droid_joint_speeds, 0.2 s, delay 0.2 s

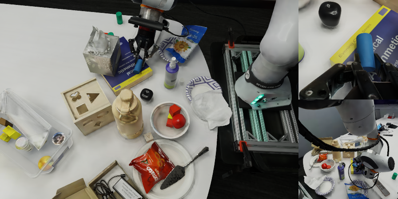R joints -48 29 18 -128 50 128 30, 471 -103 62, 20 72 -67, 97 -25 1, 28. Camera 398 478 848, 2 -45 -89, -100 -5 0

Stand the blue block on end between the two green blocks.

[0.00, -0.31, -0.01, -0.08, -0.02, -0.19, 0.14, 1.00]
